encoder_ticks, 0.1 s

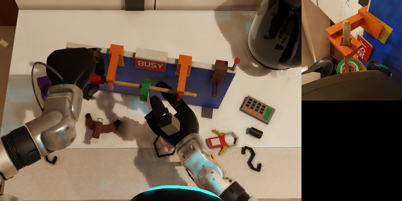R joints -24 -16 44 7 90 -6 -33, 347 29 163, 56 55 62, 78 -10 -62, 54, tips -32 49 128, -31 113 124, -56 44 54. L joints -53 67 -57 -22 -15 56 13, 355 157 176, 22 -25 -94, 97 -6 24, 17, tips 6 74 129, 2 96 132, 43 41 59. Camera 16 30 871, 40 2 -92, 10 -100 2
1777,1866,2548,2128,3073,1985,1667,54,-32,49,128,-31,113,124,-56,44,54,1448,2813,1395,1793,1877,2683,2199,17,6,74,129,2,96,132,43,41,59

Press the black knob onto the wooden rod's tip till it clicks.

1795,1798,2540,2062,3088,2019,1650,61,-32,49,128,-30,112,124,-56,44,54,1448,2813,1395,1793,1877,2683,2199,0,6,74,129,2,97,132,43,41,59
